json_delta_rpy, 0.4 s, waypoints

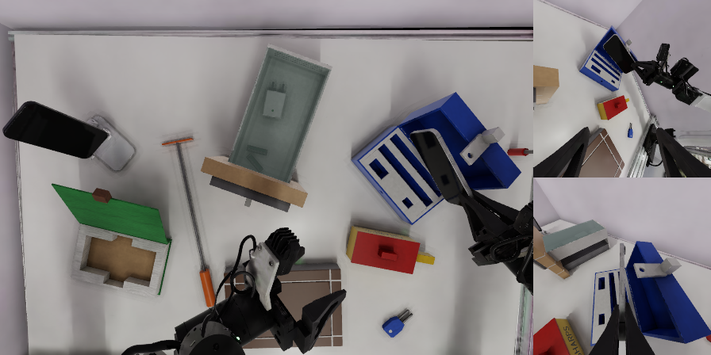R 468 -306 150, 73 49 -47, 53 -85 -5, 8. L 369 -53 216, 29 -84 -46, -41 -54 74, 84. Camera 537 8 599, -8 2 -100, 0 -100 -2

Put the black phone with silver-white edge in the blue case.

{"right": {"position": {"x": 6.4, "y": -3.5, "z": -5.7}, "rotation": {"roll": -3.8, "pitch": 1.4, "yaw": 8.6}, "grip": 0.00}, "left": {"position": {"x": 0.4, "y": -0.8, "z": -3.9}, "rotation": {"roll": 0.3, "pitch": 0.3, "yaw": 0.1}}}
